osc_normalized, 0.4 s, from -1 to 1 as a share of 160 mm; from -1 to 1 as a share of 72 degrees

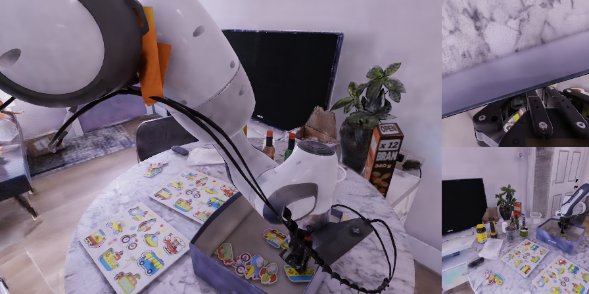R 563 -292 24, 1 -1 -100, -95 33 -1, 12. Camera 147 -421 599, 66 58 -48, 64 -77 -6

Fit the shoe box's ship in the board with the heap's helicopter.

[-0.156, 0.225, 0.698, -0.001, 0.001, -0.035, 1.00]
